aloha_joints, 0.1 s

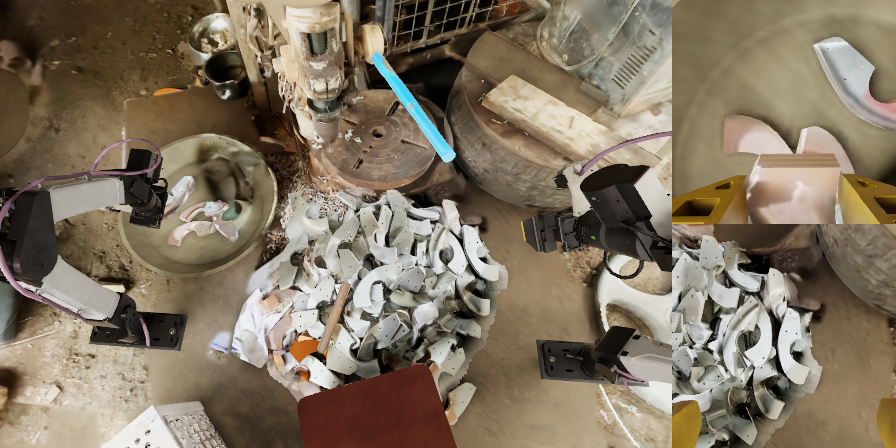R joints 48 67 77 -69 15 23, 209 -330 411, 52 19 -83, 36 -93 1, 78. L joints -2 97 45 -27 -20 -89, 298 543 148, 20 33 -92, 98 -5 19, 39. Camera -81 0 1021, 39 7 -92, 7 -100 -4
[-0.037, 1.699, 0.788, -0.464, -0.342, -1.554, 0.41, 0.833, 1.167, 1.342, -1.213, 0.256, 0.401, 0.83]

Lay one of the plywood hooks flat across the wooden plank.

[-0.209, 1.549, 0.758, -0.572, -0.292, -1.385, 0.00, 1.065, 1.261, 1.304, -1.046, 0.380, 0.535, 0.82]
